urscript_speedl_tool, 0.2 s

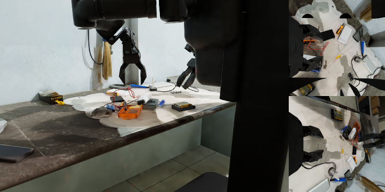R 210 295 1343, -55 79 -27, -43 1 90, 56. L -57 252 1214, 2 97 25, 100 0 -8, 78. Camera 351, 0 25 97, 100 0 0

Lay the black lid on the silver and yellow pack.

speedl(in_tool([-0.019, 0.089, -0.014, -0.03, -0.10, 0.01]), a=5) # right
rq_move(124) # right
speedl(in_tool([0.037, -0.082, 0.011, 0.07, 0.00, -0.27]), a=5) # left
rq_move(71) # left
